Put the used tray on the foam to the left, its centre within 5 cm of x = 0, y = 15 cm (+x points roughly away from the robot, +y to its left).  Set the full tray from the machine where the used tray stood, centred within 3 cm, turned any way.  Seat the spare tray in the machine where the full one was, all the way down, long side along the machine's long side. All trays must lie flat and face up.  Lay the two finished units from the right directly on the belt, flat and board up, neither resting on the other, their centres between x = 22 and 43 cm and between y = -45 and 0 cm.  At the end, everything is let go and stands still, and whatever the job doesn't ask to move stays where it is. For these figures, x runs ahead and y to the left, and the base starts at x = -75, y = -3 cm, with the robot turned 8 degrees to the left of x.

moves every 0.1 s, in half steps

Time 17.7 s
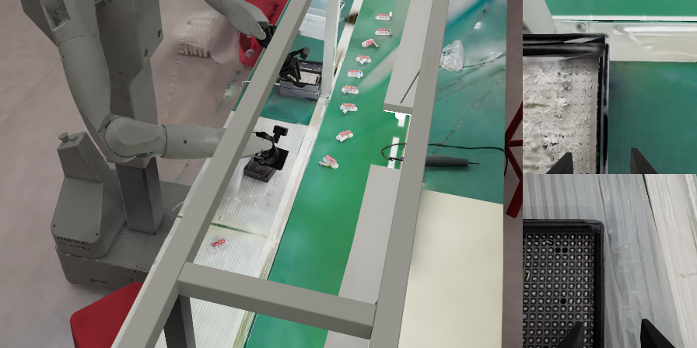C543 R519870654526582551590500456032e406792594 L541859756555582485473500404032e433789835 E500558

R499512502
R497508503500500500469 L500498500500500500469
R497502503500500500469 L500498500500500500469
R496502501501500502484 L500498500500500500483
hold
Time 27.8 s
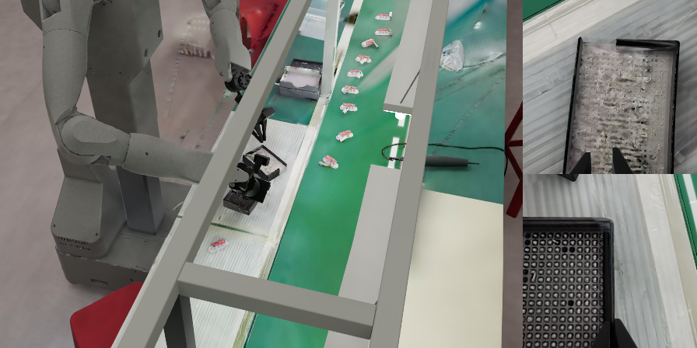C543 R503856603525583551590500456003e387775572 L506855666537584460428499431012e462797794 E500558

L504498547501494504500e505480536
L522498560504490501500
L526494568505488503500
L513498550503492503500
L517498556503492503500
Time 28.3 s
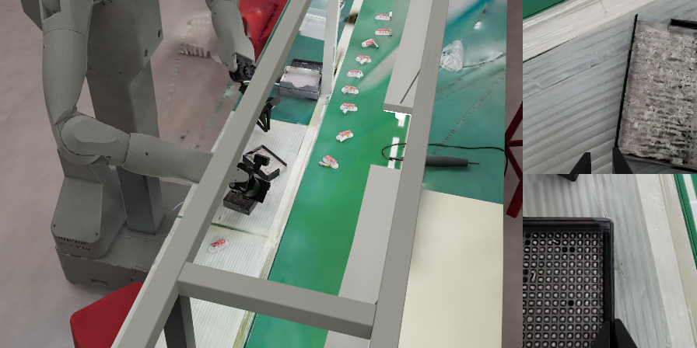C543 R503856603525583551590500456003e387775572 L511854679539585464434499425012e462793802 E500558

L515500566503490505500
L505502550503492503500
L516500560504490501500
L517498566503488505500e499474544
L510496547502492506500e502474532
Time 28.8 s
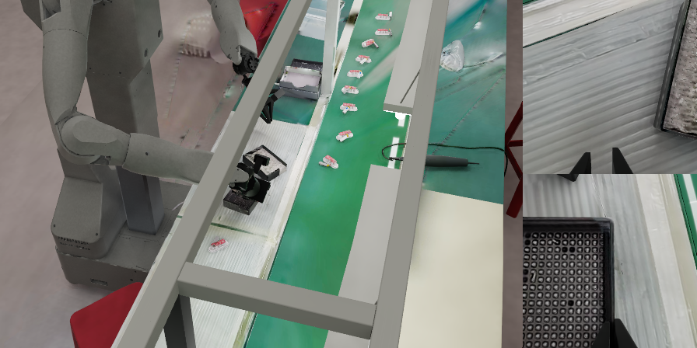C543 R503856603525583551590500456003e387775572 L513854691537587469440497420012e460790810 E500558

L519496557503492503500
L525492566502490501500
L513496548502492501500
L517496558505490503500
L515498566503488505500
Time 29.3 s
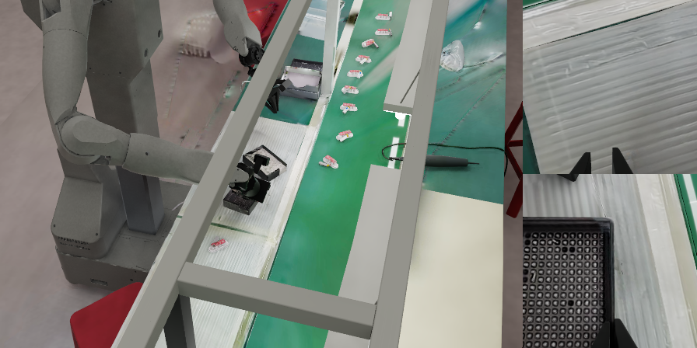C543 R503856603525583551590500456003e387775572 L518853703538588473446498416012e460785818 E500558

L506500548501492504500
L513498559503492503500
L515498566503490505500
L511498549503492503500
L515498558505492503500
